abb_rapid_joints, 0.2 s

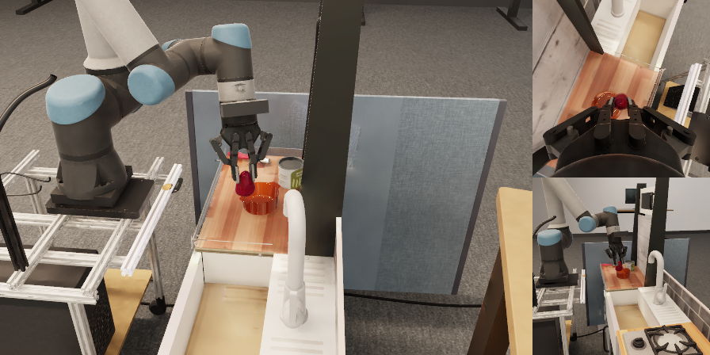R joints -194 -94 148 -155 -106 53, 350 -18 100, 11 -31 -94, -93 -36 0, 24. Camera 490 -933 668, -9 84 -53, 99 10 0
MoveAbsJ [-194.1,-94.0,148.0,-155.2,-105.5,53.4], vmax, fine, tool0;
g_MoveTo 24.1;

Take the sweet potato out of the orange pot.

MoveAbsJ [-202.8,-91.0,150.6,-160.3,-105.4,54.4], vmax, fine, tool0;
g_MoveTo 0.0;
